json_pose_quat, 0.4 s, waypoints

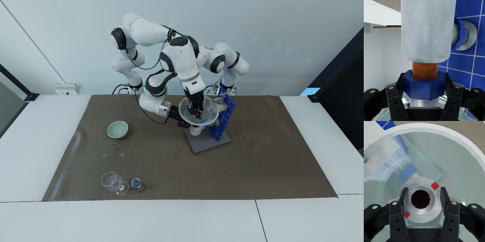R 578 75 309, 18 32 -93, 90 -44 2, 50. L 573 76 228, 34 93 -12, -94 34 -2, 63. Camera 1044 -33 878, -59 3 -81, 2 100 2
{"right": {"position": [0.578, 0.075, 0.309], "rotation": [0.090, -0.834, -0.521, -0.161], "gripper": 0.050}, "left": {"position": [0.573, 0.076, 0.228], "rotation": [0.549, -0.435, 0.609, 0.373], "gripper": 0.063}}

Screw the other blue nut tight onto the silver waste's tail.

{"right": {"position": [0.572, 0.070, 0.281], "rotation": [0.090, -0.836, -0.521, -0.145]}, "left": {"position": [0.573, 0.076, 0.229], "rotation": [0.547, -0.438, 0.607, 0.375], "gripper": 0.088}}
